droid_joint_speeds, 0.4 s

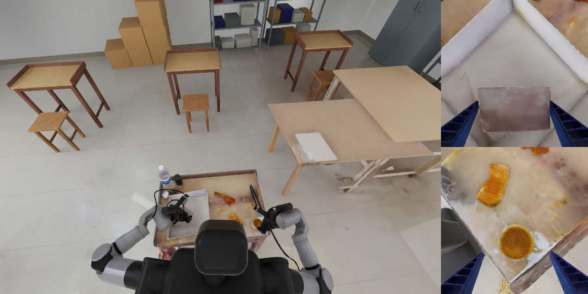R joints -5 -46 -4 -121 -64 88 -124, 319 -256 103, 25 40 -88, 85 -53 0, 87. L joints -18 65 -26 -126 50 63 71, 370 207 108, 44 -29 -85, -55 -83 0, 90. Camera -55 -30 1303, 62 2 -78, 1 -100 -1

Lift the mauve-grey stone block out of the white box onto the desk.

[0.00, 0.00, 0.00, 0.00, 0.00, 0.00, 0.00, 0.16, -0.51, -0.26, -0.05, 0.33, -0.01, 0.36, -0.25, 0.52]
